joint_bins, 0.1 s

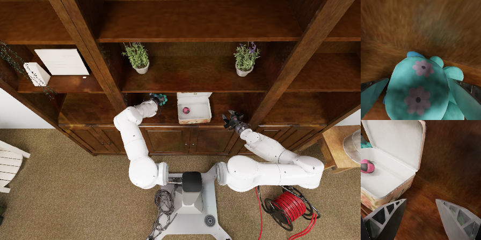R joints -24 3 -16 -119 54 -10 -14, 476 -268 147, 86 34 -37, 46 -83 32, 45. L joints 175 66 -117 -63 -159 -9 6, 690 244 28, 74 -5 -68, 14 -97 22, 85. Camera -187 41 1264, 49 1 -87, 0 -100 -1

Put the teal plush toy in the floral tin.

128 128 128 128 128 128 128 134 128 128 128 128 128 128 128 254
